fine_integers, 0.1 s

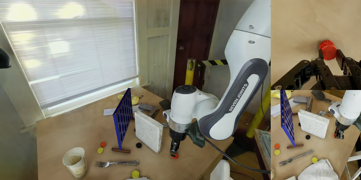R 483 81 32, 5 1 -100, 0 100 1, 30. Camera 429 522 601, 42 -78 -47, -89 -45 -7
48268,8053,3181,-37,30949,106,2986

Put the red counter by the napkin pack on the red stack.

47996,7962,3387,-59,30937,79,10
